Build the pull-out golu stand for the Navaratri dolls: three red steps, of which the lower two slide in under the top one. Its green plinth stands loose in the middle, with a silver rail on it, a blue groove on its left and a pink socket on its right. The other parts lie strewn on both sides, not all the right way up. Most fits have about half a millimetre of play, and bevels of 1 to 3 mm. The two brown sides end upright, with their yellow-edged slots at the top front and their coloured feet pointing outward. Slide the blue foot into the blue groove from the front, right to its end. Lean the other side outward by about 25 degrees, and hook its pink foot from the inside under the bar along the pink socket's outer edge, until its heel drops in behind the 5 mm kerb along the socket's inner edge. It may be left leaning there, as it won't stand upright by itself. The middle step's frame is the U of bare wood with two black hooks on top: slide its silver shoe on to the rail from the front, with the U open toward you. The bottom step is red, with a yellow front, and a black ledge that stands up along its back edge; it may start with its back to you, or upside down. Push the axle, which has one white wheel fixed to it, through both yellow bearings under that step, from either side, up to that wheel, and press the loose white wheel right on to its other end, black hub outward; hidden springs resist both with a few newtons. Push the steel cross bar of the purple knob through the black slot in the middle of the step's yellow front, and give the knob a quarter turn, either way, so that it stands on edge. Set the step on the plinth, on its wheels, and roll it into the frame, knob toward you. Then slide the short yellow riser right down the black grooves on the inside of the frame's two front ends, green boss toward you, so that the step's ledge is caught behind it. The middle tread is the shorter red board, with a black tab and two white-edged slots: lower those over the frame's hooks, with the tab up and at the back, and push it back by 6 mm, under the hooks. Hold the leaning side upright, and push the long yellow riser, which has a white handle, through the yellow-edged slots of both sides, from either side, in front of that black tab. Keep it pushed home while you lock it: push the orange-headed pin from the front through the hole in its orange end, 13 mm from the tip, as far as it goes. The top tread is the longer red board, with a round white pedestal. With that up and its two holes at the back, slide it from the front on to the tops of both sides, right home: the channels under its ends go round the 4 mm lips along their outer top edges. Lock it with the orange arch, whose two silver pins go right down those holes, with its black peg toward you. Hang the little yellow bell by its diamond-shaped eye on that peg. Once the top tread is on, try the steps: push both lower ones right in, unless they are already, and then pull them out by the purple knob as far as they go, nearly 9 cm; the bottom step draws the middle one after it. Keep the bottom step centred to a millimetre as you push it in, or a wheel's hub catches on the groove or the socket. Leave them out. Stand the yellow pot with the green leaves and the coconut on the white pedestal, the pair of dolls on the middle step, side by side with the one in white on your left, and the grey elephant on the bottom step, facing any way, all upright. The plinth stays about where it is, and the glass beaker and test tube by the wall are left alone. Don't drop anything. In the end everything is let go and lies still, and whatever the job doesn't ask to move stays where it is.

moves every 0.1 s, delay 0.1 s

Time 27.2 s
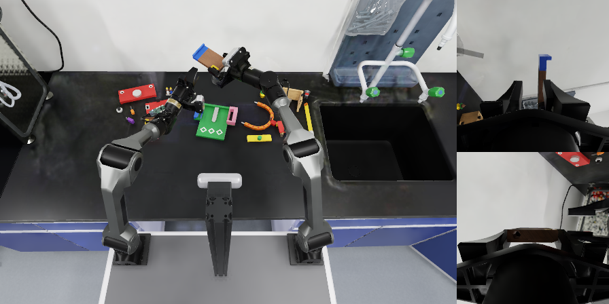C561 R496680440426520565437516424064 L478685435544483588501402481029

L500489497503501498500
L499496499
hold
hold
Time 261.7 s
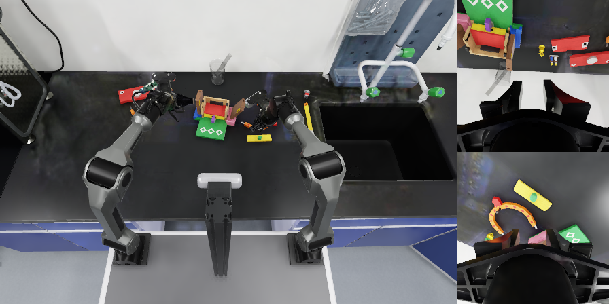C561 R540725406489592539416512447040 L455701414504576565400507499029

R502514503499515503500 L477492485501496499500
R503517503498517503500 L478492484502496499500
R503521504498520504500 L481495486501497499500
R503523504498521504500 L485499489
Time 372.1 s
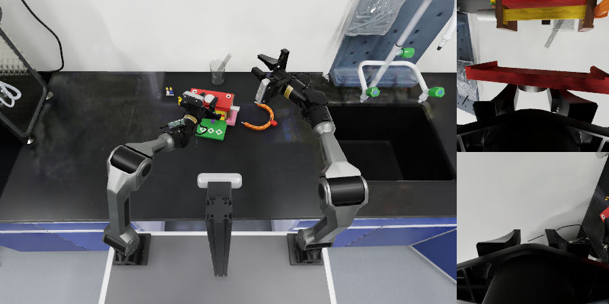C561 R528655414435502576476595478036 L490710427544514589410503544040

L502534501496501503490
L502532501496501503490
L501532501496501503490
L501532501496501503490
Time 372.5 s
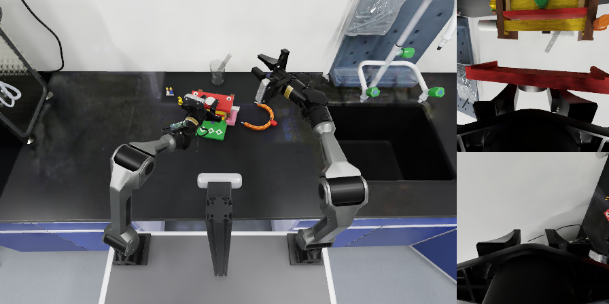C561 R528655414435502576476595478036 L490714427543514589410502544040

L501531501496501503490
L501528500496501503490
L500525500497501503490
L500523500497501502490
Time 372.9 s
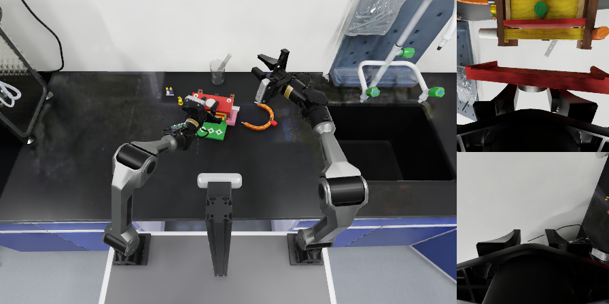C561 R528655414435502576476595478036 L491716427543515589410502544040

L500522500497501502490
L500522500497501503490
L500522499497501503490
L500519499497501502490
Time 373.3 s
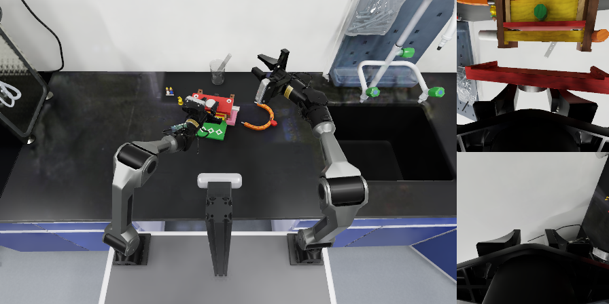C561 R528655414435502576476595478036 L491719427543516589410502544040

L500512499
L500505500
hold
hold
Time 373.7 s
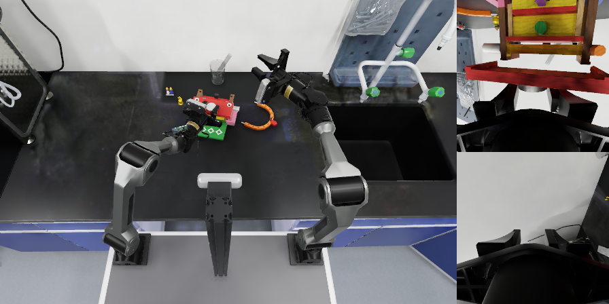C561 R528655414435502576476595478036 L491722427544518588410502544040

hold
L499505500
L498509500499499501490
L498513500
L497514500
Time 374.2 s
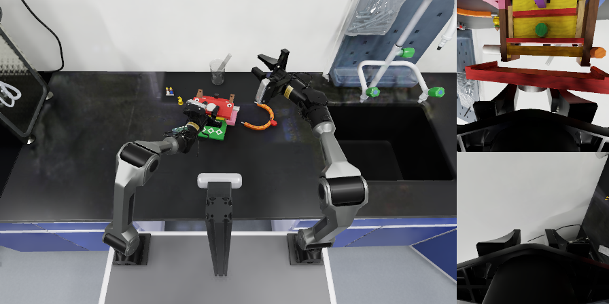C561 R528655414435502576476595478036 L491723427544518588411502545040

L497510500
L498505500
L499502501
L500499502500499500490
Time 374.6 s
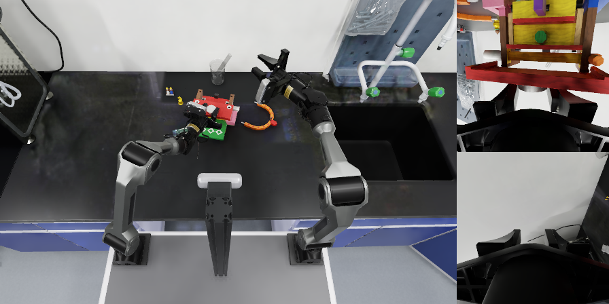C561 R528655414435502576476595478036 L491725427544518588411502545040

L499501505499499501490
L498503508
L498503511
L499503512
L500504512
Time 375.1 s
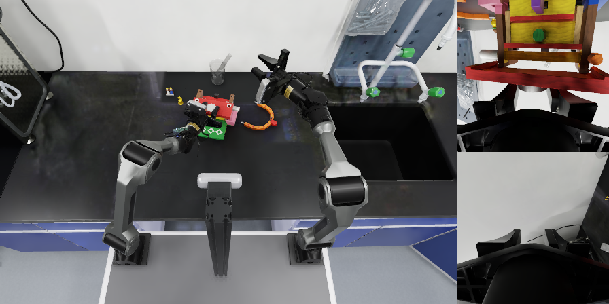C561 R528655414435502576476595478036 L491725429544517588410501544040

L501503511
L500504508
L501502507
L503500507499500500490
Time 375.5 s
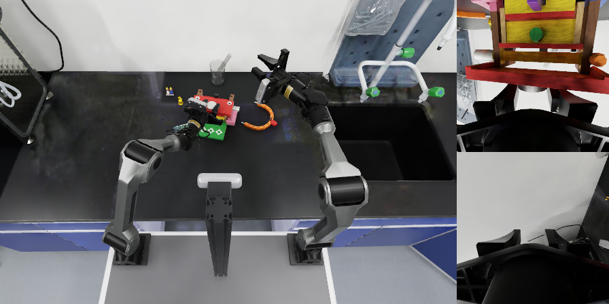C561 R528655414435502576476595478036 L491725432544517588410501544040

L502500506
L501500504
L500501502
hold
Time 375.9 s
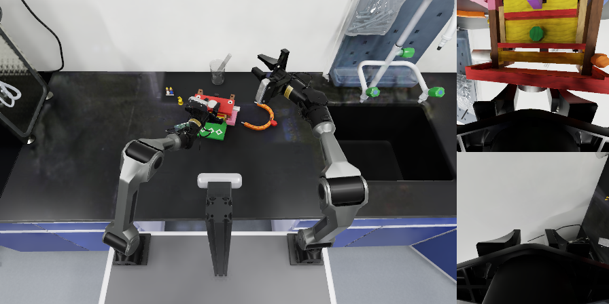C561 R528655414435502576476595478036 L492725433544517588410501544040

hold
L501500506
L502499511
L503499515
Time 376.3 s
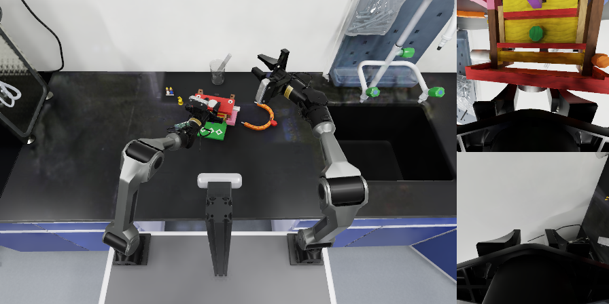C561 R528655414435502576476595478036 L492724435544518588410501544040

L503498517
L503499515
L502499513
L502499510
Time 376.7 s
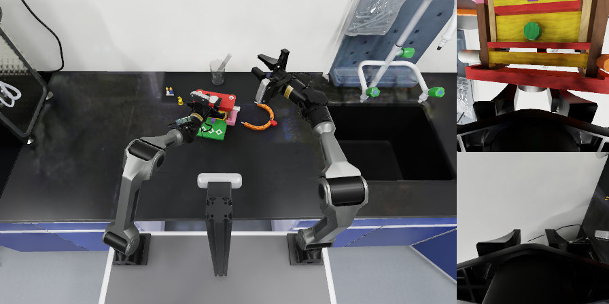C561 R528655414435502576476595478036 L494724440544518588410501544040

L502499509
L500497507
L498495505501499500490
L497494503
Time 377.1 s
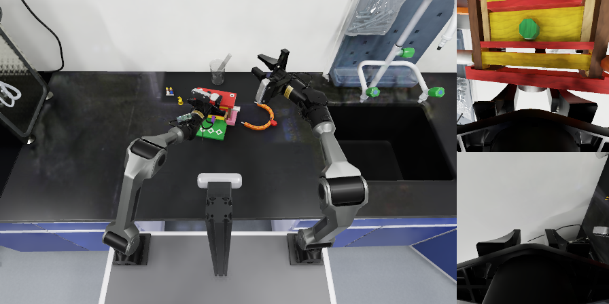C561 R528655414435502576476595478036 L494724442544518588410502544040

L497493503
L497493503
L497493503
L499496501
L500498500500500500490
L502500499
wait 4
R503499507501503501500 L500499500500500500519
R506498514501506503500 L499499500500500500519
R514499526501511504500 L499499500500500500516
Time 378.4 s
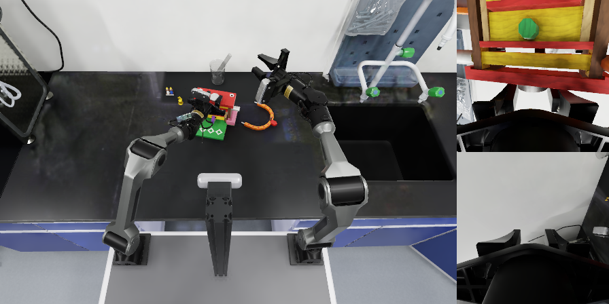C561 R529655416437501578475595479036 L494724442543518588410502544056

R519500533501514506500
R515500525501511504500
R517502524500511504500
R517503525499512504500
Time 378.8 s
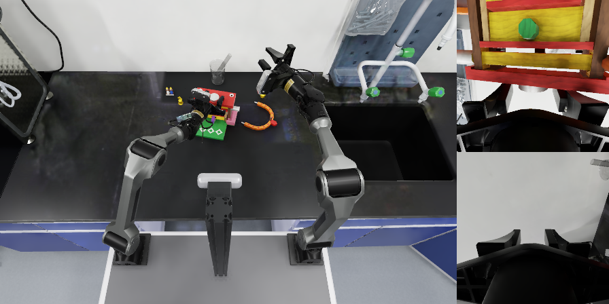C561 R536657427450499587467593482036 L494724442543518588410502544057

R516502523499511504500
R518506523498512503500
R519509523497512503500
R516507519498510502500
